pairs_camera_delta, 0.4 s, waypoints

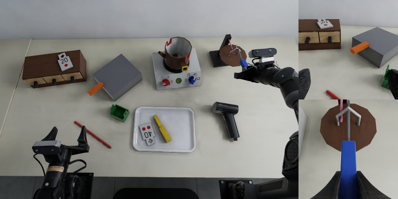R 386 -115 794, -6 -28 96, 99 -11 3, 18. L -281 110 706, 0 -77 64, 100 -4 -4, 98. Camera 855, -3 -41 -91

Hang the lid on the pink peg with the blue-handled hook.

R: position x=+0 y=+18 z=+33 rotation rx=+0.2 ry=+0.2 rz=-0.6 grip=-18
